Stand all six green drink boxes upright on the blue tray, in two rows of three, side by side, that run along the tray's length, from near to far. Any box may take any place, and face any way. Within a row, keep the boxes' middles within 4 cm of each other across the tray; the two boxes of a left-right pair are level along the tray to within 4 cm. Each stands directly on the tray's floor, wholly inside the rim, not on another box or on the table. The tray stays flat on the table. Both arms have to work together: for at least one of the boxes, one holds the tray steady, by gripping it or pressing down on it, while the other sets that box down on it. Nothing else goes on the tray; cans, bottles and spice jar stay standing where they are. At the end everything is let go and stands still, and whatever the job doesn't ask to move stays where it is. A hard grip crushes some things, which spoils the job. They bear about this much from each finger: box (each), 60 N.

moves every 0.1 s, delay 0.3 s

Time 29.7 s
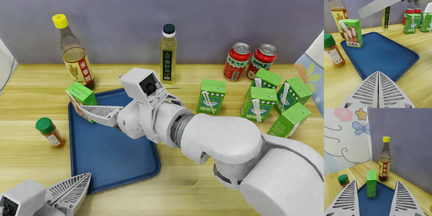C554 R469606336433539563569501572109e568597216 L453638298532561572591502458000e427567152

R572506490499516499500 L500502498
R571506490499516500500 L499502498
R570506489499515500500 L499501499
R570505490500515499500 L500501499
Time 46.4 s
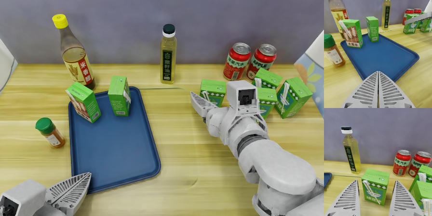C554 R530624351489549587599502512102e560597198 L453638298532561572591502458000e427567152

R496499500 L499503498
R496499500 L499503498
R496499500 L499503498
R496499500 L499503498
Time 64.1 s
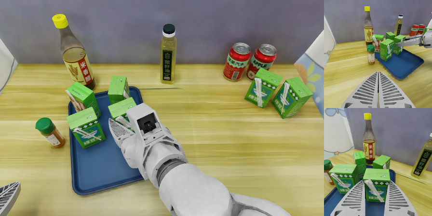C554 R473623331455549575586501551063e560597203 L425619287528554579594502465000e432558140

R499501499
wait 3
R500500500500500500528
R500500500500500500528
R500501499499500500518
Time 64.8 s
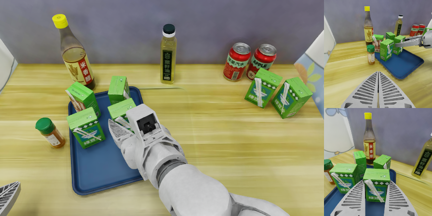C554 R473623331455549575586501551063e560597203 L425619287528554579594502465000e432558140

hold
hold
hold
hold
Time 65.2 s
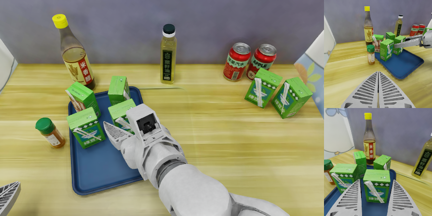C554 R473623330455549575586501551089e561597203 L425619287528554579594502465000e432558140

R505489494502500502500
R508477488504500503500
R512469481505500503500
R515464478506500503500
R538475488504505502500
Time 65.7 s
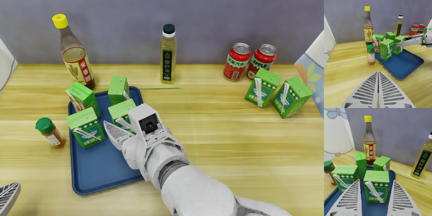C554 R475618329454546576586502551089e563598200 L425619287528554579594502465000e432558140

R558488498502509500500
R569498506501512499500
R569503508500512499500
R569504510500512500500
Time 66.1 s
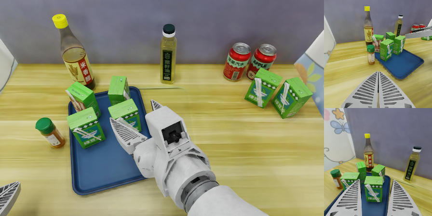C554 R488607324457540581589502546089e569599192 L425619287528554579594502465000e432558140

R568502509500512500500
R566502508500512500500
R566502509500512500500
R566502510500511500500
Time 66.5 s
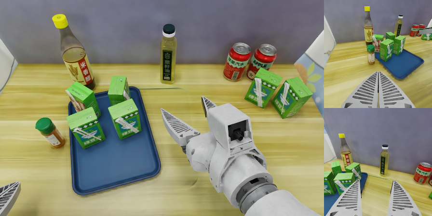C554 R516607328471540587595502531089e574599185 L425619287528554579594502465000e432558140

R565502510500511500500
R564502509500511500500e497498493
R564501509500512500500e494498496
R565501510500512500500
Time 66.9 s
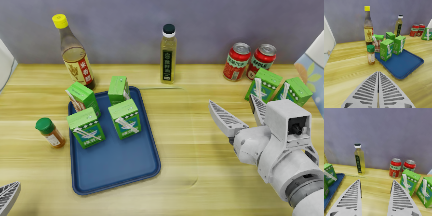C554 R544608333486540591599501514089e577599181 L425619287528554579594502465000e432558140

R565500511500511500500
R556500509500510501500
R547501508500509501500
R533501506500506500500
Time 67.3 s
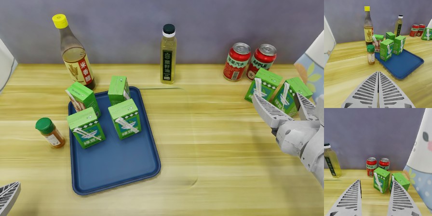C554 R571608337502540592600501498089e576599181 L425619287528554579594502465000e432558140

R523499505500504500500
R510499503
R503500502
hold
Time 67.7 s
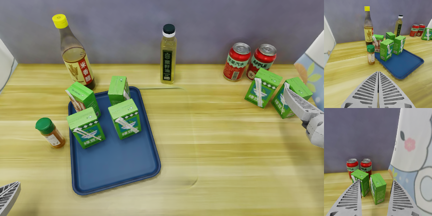C554 R587609339511540591599501488089e575599183 L425619287528554579594502465000e432558140

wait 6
R500505503499500500494
R500509506499500500494
R501520514497500501492
R502527520495500501500
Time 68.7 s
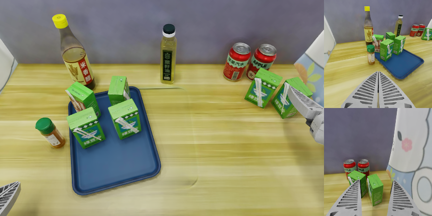C554 R587609340511540591599501488087e575599185 L425619287528554579594502465000e432558140

R502523519495500501500
R501517515496500500500
R501513511
R501511509498500500500
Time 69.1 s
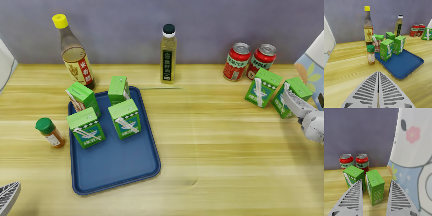C554 R588619346510546588599502488079e575600191 L425619287528554579594502465000e432558140

R500506507
R500503505
R500502502
hold
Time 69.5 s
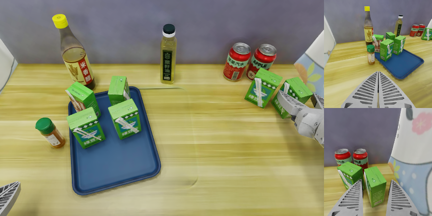C554 R588624349510549587599501487079e575600196 L425619287528554579594502465000e432558140

hold
hold
hold
hold
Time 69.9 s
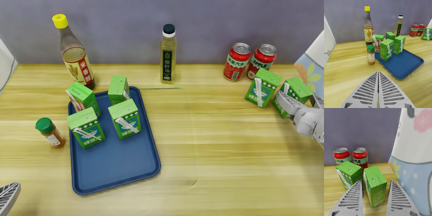C554 R588624349510549587599501488079e575600196 L425619287528554579594502465000e432558140

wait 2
R500500500500500500494
R500500500500500500494
R500500500500500500488
R500500500500500500488
R500500500500500500488
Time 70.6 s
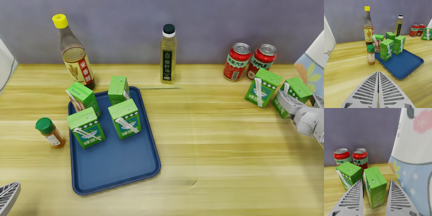C554 R588624350510549587599501487072e575600196 L425619287528554579594502465000e432558140

R500500500500500500488
R500500500500500500488
R500500500500500500488
R500500500500500500488
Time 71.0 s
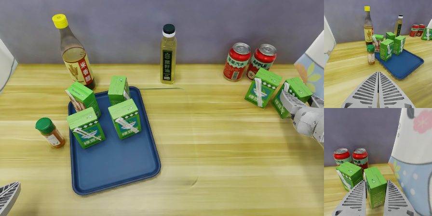C554 R588624350510549587599501488052e575600196 L425619287528554579594502465000e432558140

R500500500499500500488
R500500500499500500488
R500500500500500500494
R501501499500500500494
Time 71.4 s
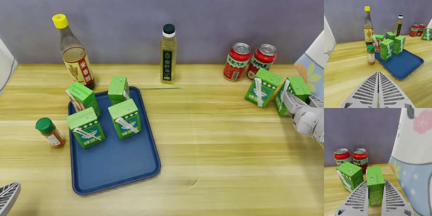C554 R588624350510549587599501488041e575600196 L425619287528554579594502465000e432558140

R501496499500500500494
R500490500500500500504
R500480501
R500471502
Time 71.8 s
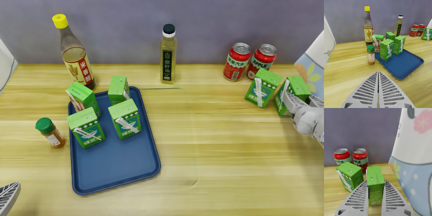C554 R588624349510549586599501488041e575600197 L425619287528554579594502465000e432558140

R501478502
R500490502
R501497501
R500498501
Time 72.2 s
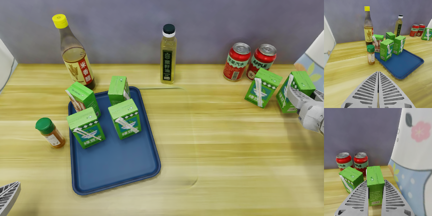C554 R588617349510549586599501488041e574600200 L425619287528554579594502465000e432558140

R500498501
R500498501
R500498500
hold
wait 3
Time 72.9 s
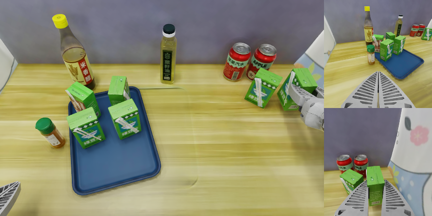C554 R588616350510549587599501488041e574600199 L425619287528554579594502465000e432558140

R498500487
R497500475
R479503459499497500500
R463504450499494500500
R446505459499491500500
R439504473500490500500
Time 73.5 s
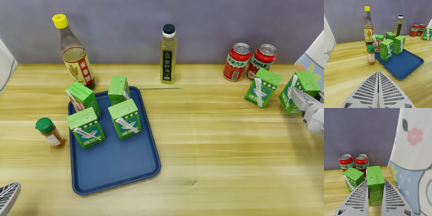C554 R585615341509548587599502489041e574600192 L425619287528554579594502465000e432558140

R434502481500488500500
R435501482500488499500
R434501483500488499500
R435501483500488499500
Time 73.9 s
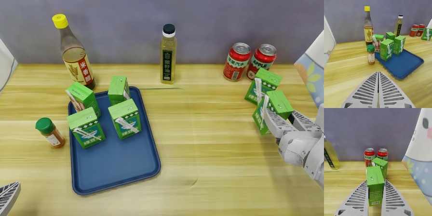C554 R560616329495549587600502504041e574598179 L425619287528554579594502465000e432558140

R435501485500489499500
R435501485500489500500
R434501485500488500500
R434500485501488499500
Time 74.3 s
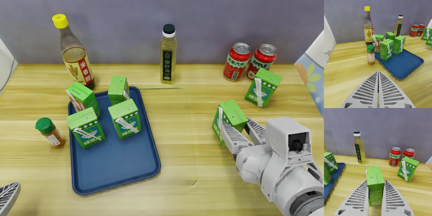C554 R532616322481549585598502521041e574597177 L425619287528554579594502465000e432558140

R434500485501488499500
R434499486501488500500
R433498487501489500500
R432498487500488500500
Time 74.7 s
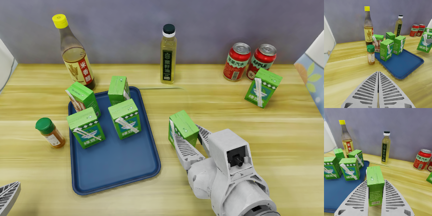C554 R504617314466549580592502538040e572598180 L425619287528554579594502465000e432558140

R432497487500488500500
R431498485501488500500
R441501487501490501500
R453503491500492501500
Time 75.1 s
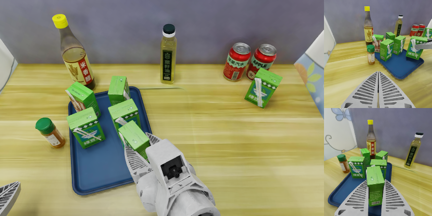C554 R477617308454550573585501553040e566598186 L425619287528554579594502465000e432558140

R472510495500495500500
R484515497500497501500
R494513498
R497510497
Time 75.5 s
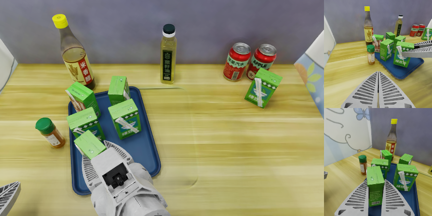C554 R458619304446549568579501562040e562597191 L425619287528554579594502465000e432558140

R498505498
R498503497
R498502497
R498502498
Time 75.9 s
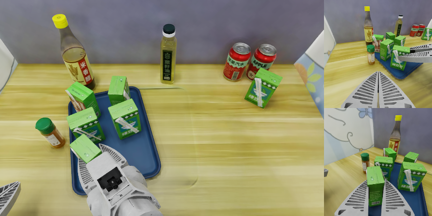C554 R457623305445549568578501562040e562597192 L425619287528554579594502465000e432558140

R498502498
R498502497
R499502498
R499501498
R499501498
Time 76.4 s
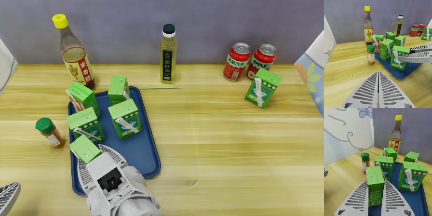C554 R457623304445549568578502562040e563597192 L425619287528554579594502465000e432558140

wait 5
R501501500500500499540
R501501500500500499540
R500499501501500500540
R500498502501500500535
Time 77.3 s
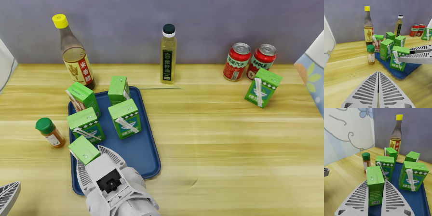C554 R457623304445549567578502563054e563597192 L425619287528554579594502465000e432558140

R501499502500500500525
R501499502500500500511
R501499502
R501499502
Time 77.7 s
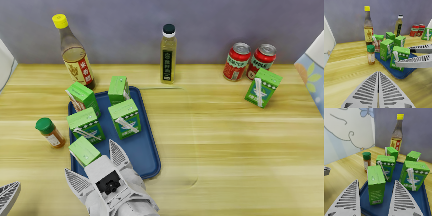C554 R457623303444549567578502563107e563597192 L425619287528554579594502465000e432558140

hold
hold
R504489494502500501500
R509478488503500503500
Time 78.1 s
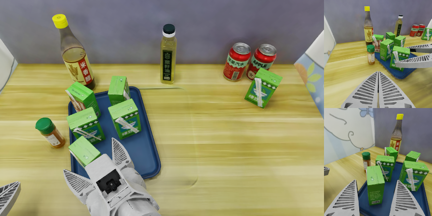C554 R457623304445549567578502563109e563598191 L425619287528554579594502465000e432558140

R514471482504500503500
R518468480505501503500
R535476495504505503500
R551487511502510502500
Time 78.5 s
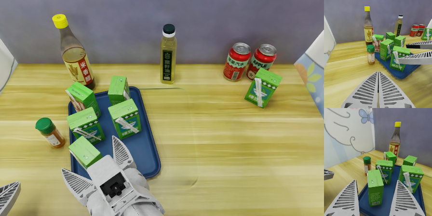C554 R460614301443544569578502563109e567598188 L425619287528554579594502465000e432558140

R560496525501513500500
R558501527500512500500
R558502529500512500500
R557502528500513500500
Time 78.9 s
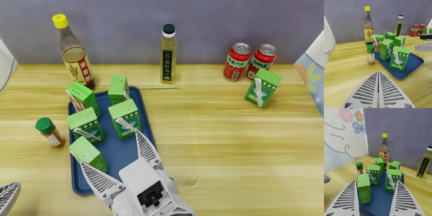C554 R477607304450539577584501554109e573599182 L425619287528554579594502465000e432558140

R556502528499513500500
R556502528499512501500
R556503529499512501500
R555503528500512500500e491499500
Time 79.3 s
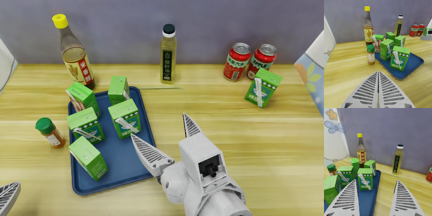C554 R501607317465539585593501538109e575598180 L425619287528554579594502465000e432558140

R554501529500512500500e488499503
R554502529499513501500
R555503529499513501500
R555502530500512500500
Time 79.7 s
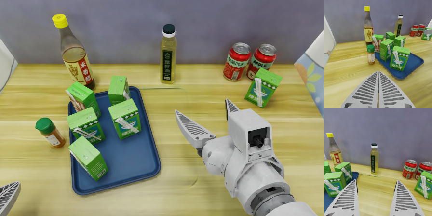C554 R525608330480539590598501521109e573598181 L425619287528554579594502465000e432558140

R555501531500512500500
R555500531500513500500
R548500528500511501500
R541500524500509501500
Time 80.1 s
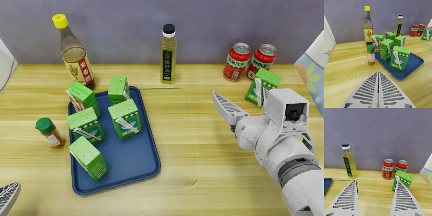C554 R549609342496540592600501504109e569598187 L425619287528554579594502465000e432558140

R529500517500507500500
R519499512500505500500
R510499507
R504500503
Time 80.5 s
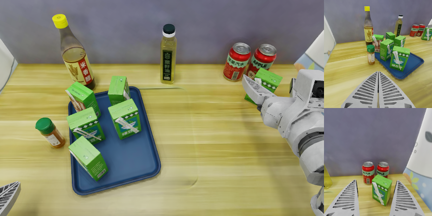C554 R567609351509540591599501489109e566599195 L425619287528554579594502465000e432558140

hold
hold
hold
hold
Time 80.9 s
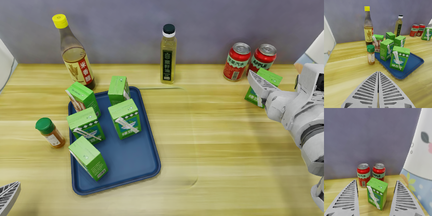C554 R568609353511540591599501488109e565599198 L425619287528554579594502465000e432558140

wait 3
R501504503
R501509506498500500500
R501520513496500501500
R499528519494499501500
R498525517495499501500
R498518514496499501500
R498514510497499501500
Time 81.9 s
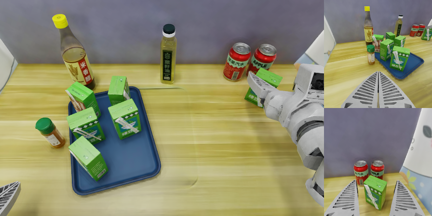C554 R570617358511545589599501487109e565598202 L425619287528554579594502465000e432558140

R498512509
R497509506
R497505504499499501500
R498502502
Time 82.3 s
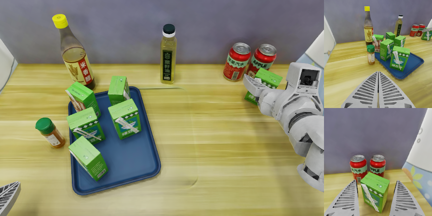C554 R570623362511548587599501487109e565598207 L425619287528554579594502465000e432558140

R498501501
R497501500
R497502499
R497502499
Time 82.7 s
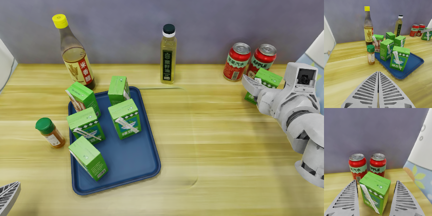C554 R571623363511548587599501487109e565598208 L425619287528554579594502465000e432558140

R497502499
R498501499
hold
hold
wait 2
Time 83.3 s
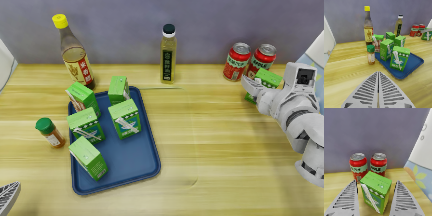C554 R570624363510549587599502488109e565598209 L425619287528554579594502465000e432558140

R500500500500500500494
R500500500500500500494
R500500500500500500488
R500500500500500500488
R500500500500500500488
R500500500500500500488
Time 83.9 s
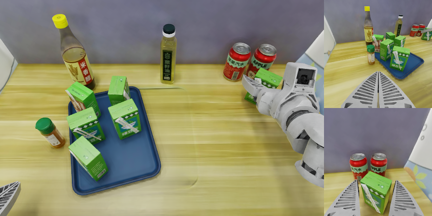C554 R570624363510549587599502488095e565598209 L425619287528554579594502465000e432558140

R500500500500500500488
R500500500500500500488
R500501500500500500488
R500501500500500500488
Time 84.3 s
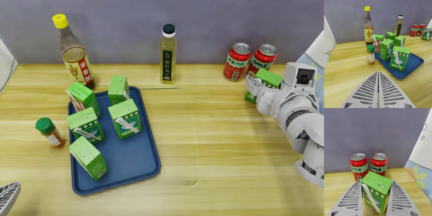C554 R570624363510549587599502488078e565598209 L425619287528554579594502465000e432558140

R500500500500500500494
R500500500500500500494
R500495500500500500494
R500490500500500500504
